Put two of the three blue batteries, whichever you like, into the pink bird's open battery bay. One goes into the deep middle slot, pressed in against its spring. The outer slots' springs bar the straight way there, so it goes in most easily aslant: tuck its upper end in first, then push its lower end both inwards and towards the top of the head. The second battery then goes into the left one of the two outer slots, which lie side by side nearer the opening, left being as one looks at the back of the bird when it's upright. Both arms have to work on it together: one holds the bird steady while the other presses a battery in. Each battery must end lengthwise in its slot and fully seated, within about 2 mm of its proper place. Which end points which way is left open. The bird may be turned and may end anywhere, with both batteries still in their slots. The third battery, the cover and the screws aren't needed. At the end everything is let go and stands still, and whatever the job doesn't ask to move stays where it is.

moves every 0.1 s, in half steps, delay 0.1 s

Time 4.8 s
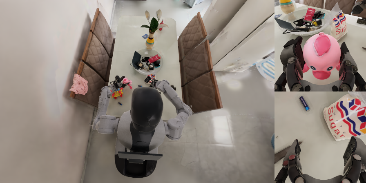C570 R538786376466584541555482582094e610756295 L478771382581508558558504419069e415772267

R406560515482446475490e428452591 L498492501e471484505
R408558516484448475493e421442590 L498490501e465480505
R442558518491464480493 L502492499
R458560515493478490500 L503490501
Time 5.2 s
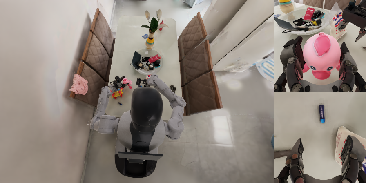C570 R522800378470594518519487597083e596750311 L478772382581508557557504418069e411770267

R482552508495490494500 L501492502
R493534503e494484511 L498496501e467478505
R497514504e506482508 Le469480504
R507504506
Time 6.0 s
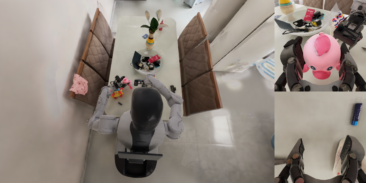C570 R518809380472595514512489599080e590748315 L478771382581508558557504418069e408768268

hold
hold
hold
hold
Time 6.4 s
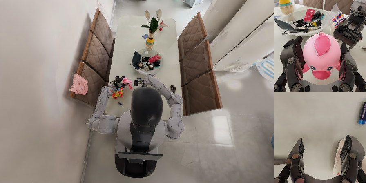C570 R518809379472595514512489599080e590747315 L478771382581508558557504418069e408768268

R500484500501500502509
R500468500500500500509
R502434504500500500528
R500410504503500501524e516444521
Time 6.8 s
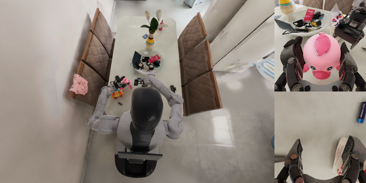C570 R518805379472595513511490599092e591746316 L478771382581508558557504418069e408768268

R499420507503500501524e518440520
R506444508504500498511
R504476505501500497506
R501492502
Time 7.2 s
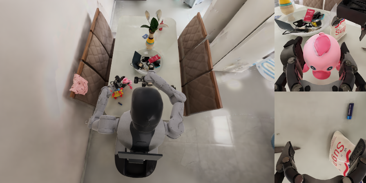C570 R518792380472595514512489599119e593738319 L478771382581508558557504418069e408768268

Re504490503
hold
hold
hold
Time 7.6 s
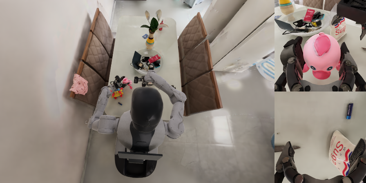C570 R518791380472595514511489599119e593736319 L478771382581508558557504418069e408768268

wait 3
R498504481498504501500
R496506464498506501500
R490516421495510503489 L506488504503502496490
R486524390491516504489e545500479 L514478507504506494490e490490520
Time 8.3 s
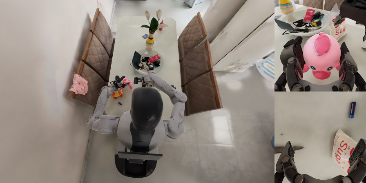C570 R517792373472595515518490598116e596737317 L478770382582506557557504418069e408767270

R473528376488516503483e537496485 L530454512507514488490e492488544
R470526384489516501489 L541436516510520484490
R432518402491516504489 L547424520510522480490
R404518417491516504494 L546424523510522480490
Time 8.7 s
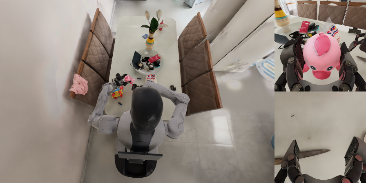C570 R511796353472595512531497595099e599738316 L485760384588496548548503412069e408766277

R379512426491512504492e414498534 L535444519508516485490e503482558
R371512428489512505495e402490535 L522462514507510490490e490476544
R376510439492514502492 L510490507
R374510438490514502495 L504500503
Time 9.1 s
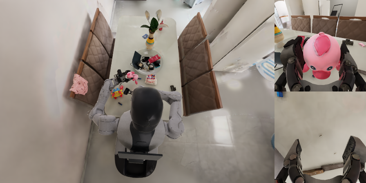C570 R489799340470595509543505590090e584740320 L491749387591484538539504408069e409763287

R372510434491514504492
R373512431491516504494e386502496 Le477478507
R403528444493510503495e413502492 Le470474507
R437542463496504502500 L499506498
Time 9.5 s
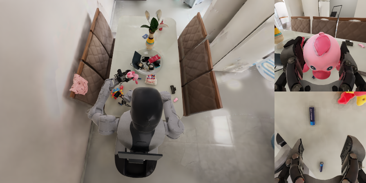C570 R463802327468595507554512583081e562743320 L491749387591485538539504408069e407762288

R471542480
R489534485
R497518495 Le481482507
R498508496 Le483482506
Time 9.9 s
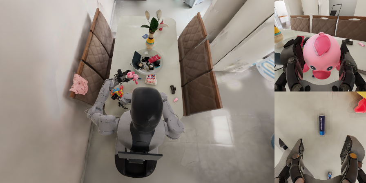C570 R459808325468595506555513582081e557745318 L491749387591484538539504408069e406760288

hold
R498500496
R498500496
hold
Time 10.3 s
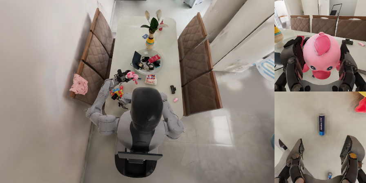C570 R459809325468595506555513582081e557745318 L491750387591485538539504408069e404759289

hold
hold
hold
hold
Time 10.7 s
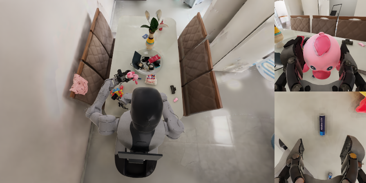C570 R459809325468595506555513582081e557745318 L491749387591485538539504408069e404759289

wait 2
R500516496500498500472
R501530493500498500472
R505534491499500498460
R506528495499500498470
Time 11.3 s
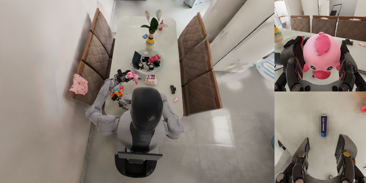C570 R459812323468595506554513583050e557747317 L491749387591485538539504408069e404758289

R504526498500500500481
R502526499500502500494
R502520499
R503514501
